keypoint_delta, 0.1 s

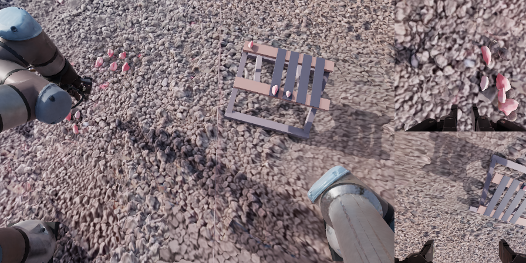R 523 346 332, -4 88 47, -100 -1 -5, 87. L -375 686 375, 0 100 0, -100 0 -10, 21. Camera 764, 1 94 34, 100 -1 0

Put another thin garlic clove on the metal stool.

R500500500504500500496500500 L464514464501500496500500499
